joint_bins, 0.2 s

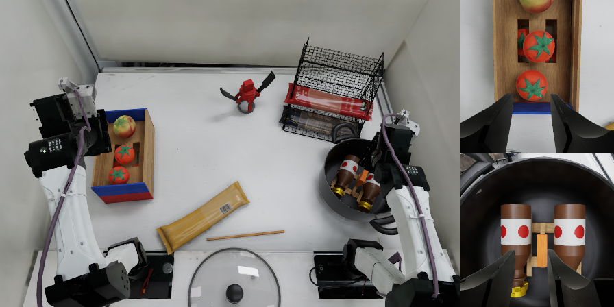R joints -5 54 47 -37 16 19, 264 -366 168, 66 -35 -67, -51 -86 -5, 30. L joints 18 63 79 -61 8 9, 260 371 274, 70 8 -71, 11 -99 0, 36. Camera -155 46 951, 49 -1 -87, 0 -100 1

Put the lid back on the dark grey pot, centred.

130 129 139 117 131 129 88 128 128 128 128 128 128 104
